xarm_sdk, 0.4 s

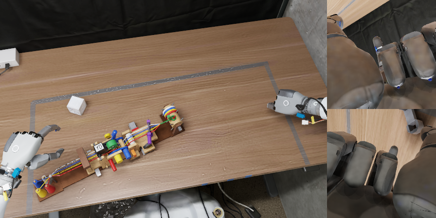R 524 -486 58, 47 -37 -80, -66 -75 -5, 43, tips -66 -136 234, -63 -191 234, -30 -145 134, -9 -147 131, 10 -153 122. L 469 341 225, 45 -43 -78, 86 -3 51, 56, tips -68 135 225, -67 203 227, -30 153 127, -9 155 123, 10 160 115. Camera 47 80 1131, 46 -9 -88, -19 -98 0
right.set_servo_cartesian([523.6, -486.4, 57.6, -176.8, -37.0, -43.6])
right.set_gripper_position(387)
right.move_thumb(-65.9, -136.3, 233.7)
right.move_index(-62.9, -191.2, 234.5)
right.move_middle(-30.0, -144.6, 134.1)
right.move_ring(-8.9, -146.8, 130.5)
right.move_little(10.0, -153.5, 122.4)
left.set_servo_cartesian([468.7, 340.6, 225.5, 146.6, 20.9, 74.5])
left.set_gripper_position(505)
left.move_thumb(-67.7, 135.4, 225.5)
left.move_index(-66.6, 203.3, 226.6)
left.move_middle(-29.8, 152.9, 127.1)
left.move_ring(-9.1, 154.9, 123.3)
left.move_little(10.4, 160.5, 115.1)

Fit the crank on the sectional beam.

right.set_servo_cartesian([528.0, -489.7, 45.6, -177.2, -37.3, -43.3])
right.set_gripper_position(407)
right.move_middle(-29.9, -144.5, 134.2)
right.move_ring(-9.0, -146.8, 130.5)
left.set_servo_cartesian([468.7, 340.6, 225.5, 146.5, 20.9, 74.5])
left.set_gripper_position(537)
left.move_thumb(-67.6, 135.6, 225.5)
left.move_index(-66.4, 202.9, 226.6)
left.move_ring(-9.0, 154.7, 123.5)
